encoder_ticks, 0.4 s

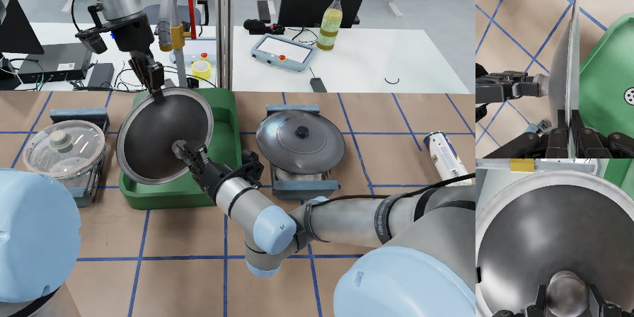R joints 121 -71 129 -226 -82 89, 454 93 298, 77 61 -20, -16 -12 -98, 42. L joints -93 -107 -59 -120 76 -130, 526 147 403, -28 -23 -93, 73 58 -36, 8. Camera -11 -5 869, 62 -4 -79, -2 -100 3
3422,1235,3513,-527,1112,3056,42,991,831,1375,687,2917,570,8

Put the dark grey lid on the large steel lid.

3422,1235,3512,-526,1111,3056,2,991,831,1375,687,2917,570,46
